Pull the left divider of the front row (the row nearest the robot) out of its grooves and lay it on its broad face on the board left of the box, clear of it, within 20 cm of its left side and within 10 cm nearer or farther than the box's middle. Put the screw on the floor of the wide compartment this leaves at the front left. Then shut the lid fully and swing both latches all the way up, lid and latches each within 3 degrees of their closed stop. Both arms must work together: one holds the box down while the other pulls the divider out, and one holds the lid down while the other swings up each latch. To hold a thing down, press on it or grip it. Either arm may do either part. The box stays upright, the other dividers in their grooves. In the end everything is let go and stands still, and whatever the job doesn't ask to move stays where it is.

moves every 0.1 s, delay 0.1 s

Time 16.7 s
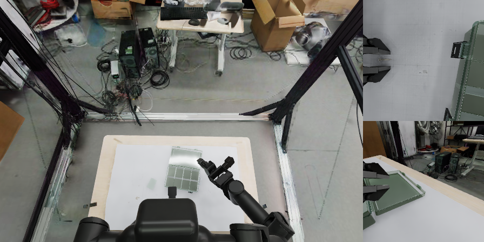C562 R529810351448557563537582456013e592733250 L491831278501600500600499503023e429748231

R508506508 L498502500
R506508506 L498502499
R507510505 L498502499
R505508504 L498502499e493500509
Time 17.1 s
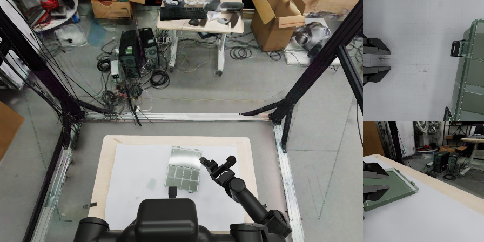C562 R533814354448557563536582456013e590734253 L492831278501600501600499502023e427748233

R504507504 L498502499e492500510
R503506503 L498502499
R503506503 L498502499
R504506503 L498502499
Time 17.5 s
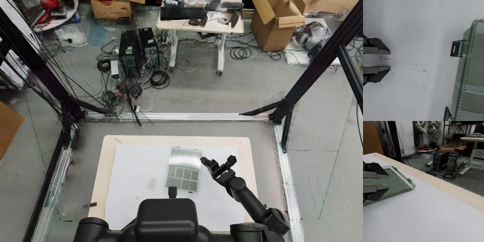C562 R535816355448557563536582456013e589735255 L492831278501600501600499502023e425748235

R503504502 L498502500
R502502501 L498502500e496500507
L498502499e496500507
L497502499
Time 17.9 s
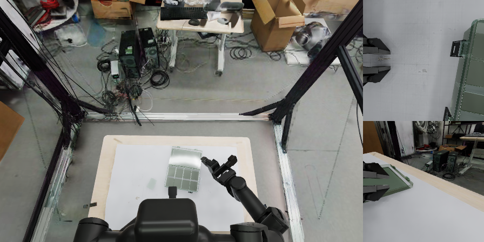C562 R536817356448557563537582456013e589735256 L492831278501600500600499502023e425748236

L498502499
L498502499
L498502499
L498502499
L498502499
R500500500499501500540 L498501499500500501477
R500500500499501500540 L498499499500500500477
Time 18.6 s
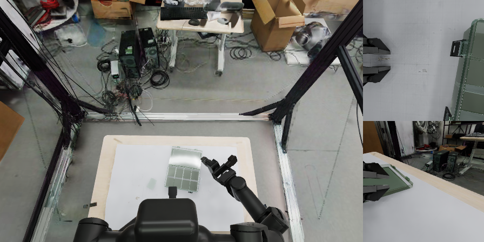C562 R536818356448558563537582456018e589735256 L491831278501600501600499502019e424748237

R499500500500500500540 L499499499500500500486
R500500500500500500538
R500500500500500500527
R500500499500500500514
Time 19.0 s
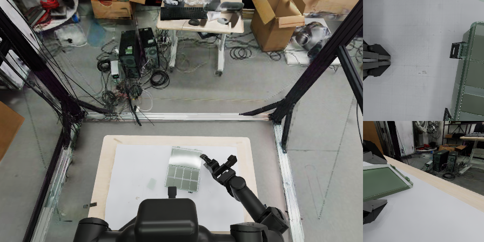C562 R535818356448558563537582456072e588735256 L491831278501600501600499502005e423748237

R500500499 L500485503500501498496
R501500500 L500470507501503496496
L499474508502502497496
L499480516503504495496
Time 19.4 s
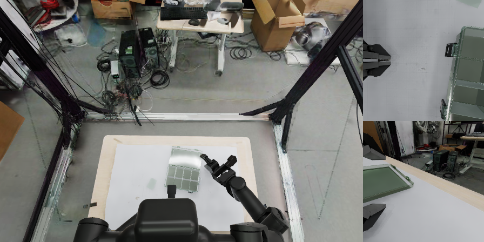C562 R535818356448558563537582456080e588735256 L491824280504600501600496500005e421748237

L498480523504506492496e481497517
L495478533506506491496e479496522
L495485536505506493496
L495491538504506493496
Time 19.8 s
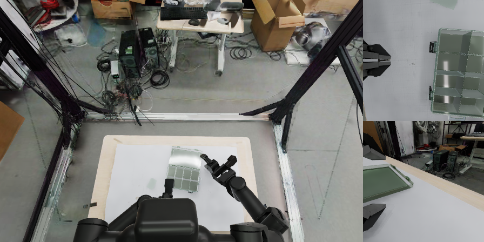C562 R535818356448558563537582456080e588735256 L491816287514599505599486493005e415747241

L493495541504505494496
L493497530503503497496
L495497529503503496496
L496497532503505494496
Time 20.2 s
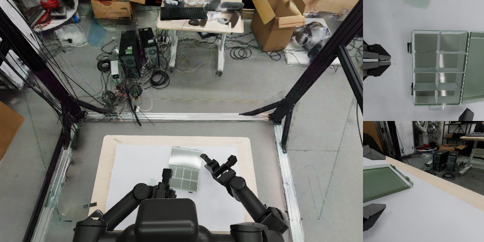C562 R536818356448558563537582456080e589735256 L490814301524597508596477485005e412745252

L491497541504505494496
L493498531503503496496
L494503530503503496496
L497506533503505494496
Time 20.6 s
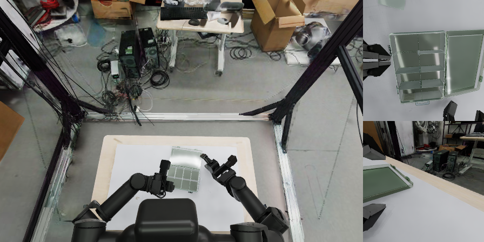C562 R536818356448558563537582456080e589735256 L490813313534594509592469478005e410743260

L494505527503504497496
L498513513
L504521502
L506522500
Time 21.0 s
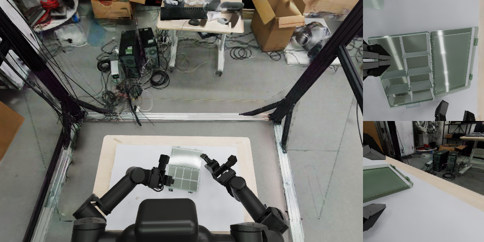C562 R536818356448558563537582456080e589735256 L489816322538592511590466473005e410741266

L505517500e511504500
L503513500
L503511498
L502510499
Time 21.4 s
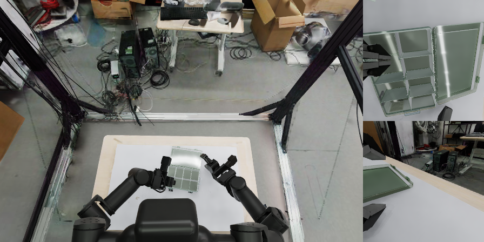C562 R536818356448558563537582456080e589735256 L491823322538592511590466473005e415742266

L502508499
L502507500
L502507500
L503507500
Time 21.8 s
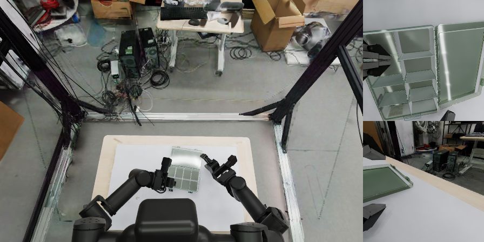C562 R536818356448558563537582456080e589735256 L491827321538592510590466473005e416743267

L502505500
L501502501
hold
hold
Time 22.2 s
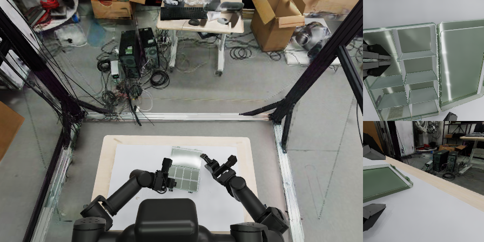C562 R536818356448558563537582456080e589735256 L492828321538592510590466473005e417743267

hold
hold
L500500500500500500514
L500500500500500500511
L500500500500500500508
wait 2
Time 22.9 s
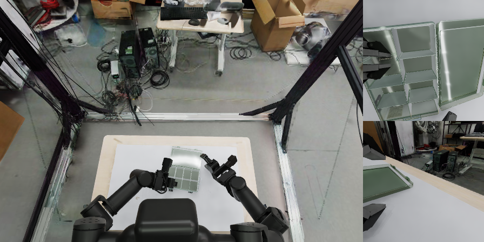C562 R536818356448558563537582456080e589735256 L492828321538592510590466473014e416743267

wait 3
L495483501498499497500
L490465502496498494500
L491465509495497489500
L497475510493496486500
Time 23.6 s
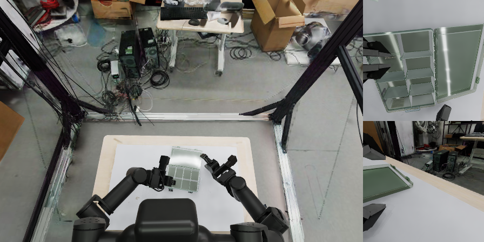C562 R536818356448558563537582456080e589735256 L490820321544590507588459476014e413742267

L498484512491496485500
L499487514491495484500
L498488515490495484500
L499488514490495484500
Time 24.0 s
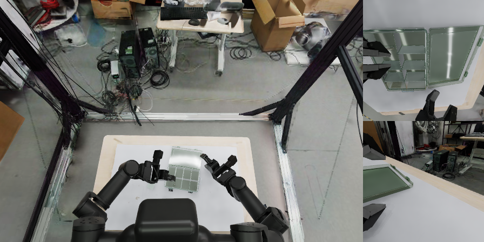C562 R536818356448558563537582456080e589735256 L490813325562578498578438488014e411739271

L500493510495497491500
L501497504499499497500
L503498500
L502499500
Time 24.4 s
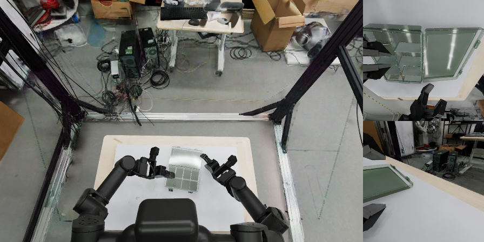C562 R536818356448558563537582456080e589735256 L490811328570571495571430495014e411738274

hold
L502499500
hold
hold
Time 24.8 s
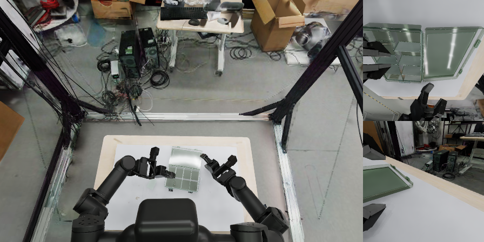C562 R536818356448558563537582456080e588735256 L490811328570571495571429495014e411738275

hold
hold
R497507501 L503513500500500500486
R495514502 L506527500500500500486
R488514502 L502526498499501500493
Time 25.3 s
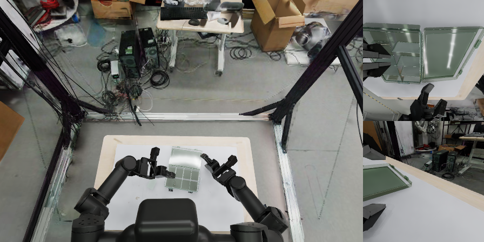C562 R536819357449557564537582456080e587735257 L491814329571570496570429495004e412738275

R486511503 L497517499
R482505504 L492512501
R480502504 L490512500
R487496504 L490511498
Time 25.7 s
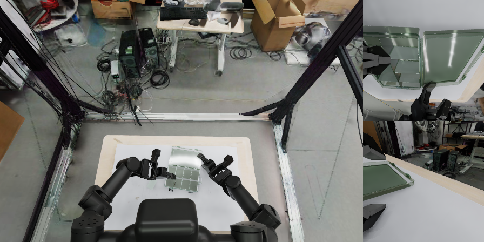C562 R530823358449558564536582456080e583737260 L492819329573568494568427495000e415737278

R495492505 L490511498500499504500
R500491504 L490511498500499504500
R499492503 L490511497500499504500
R499497516 L490511496500500504500
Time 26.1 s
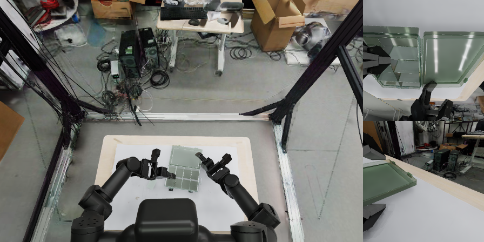C562 R529821360449558563537581455080e582737261 L492819329573568495568427495000e415737278

R500501530 L490511496499500504500
R500500527 L490511496499500504500
R500498526 L490511496499500504500
R499499529 L490511496499500504500
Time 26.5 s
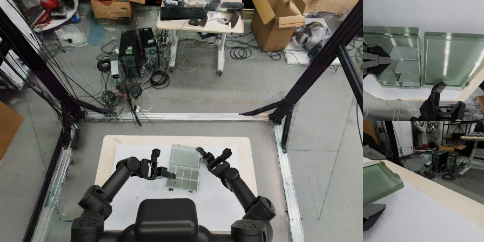C562 R530820368449557564536582456080e579736268 L492819329573568495568427495000e415737278

R496482527500497500500 L490511496499500504500
R495469516500493500500 L490511496500500504500
R496474508501494500500 L490511495500500504500
R494475500501490500500e508494503 L490511495499500504500
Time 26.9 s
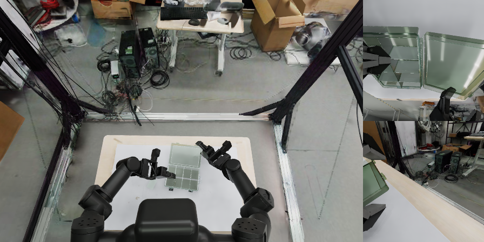C562 R529816375446559560539581456080e577733276 L492819329573568495568427495000e415737278

R490473490500484501500e511491505 L491511495499500504500
R491469488501482501500 L491511495499500504500
R491470486501481500500 L491511495499500504500
R490472482501481500500 L491511495499500504500
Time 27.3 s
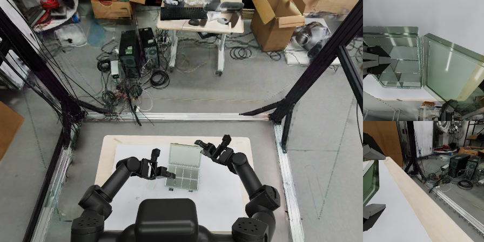C562 R526804372433558547547581466081e582729278 L492819330573568495568427494000e415737278

R490473480501481500500 L491511494499500504500
R491475476501482500500 L491511494499500504500
R492475474501483500500 L491511495499500504500
R494484481500489500500 L491511495499500504500
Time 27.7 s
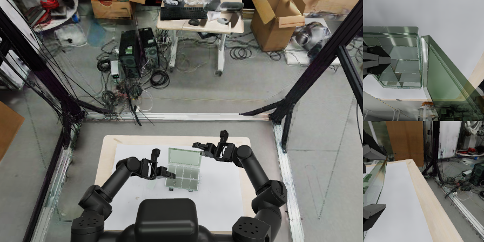C562 R523793363423558528554582480081e587723281 L492819330573568495568427494000e415737278

R494486480500491500500 L491511494499500504500
R492484472500490500500 L491511494499500504500
R493486473500491500500 L491511495499500504500
R491490472500494500500 L491511495499500504500
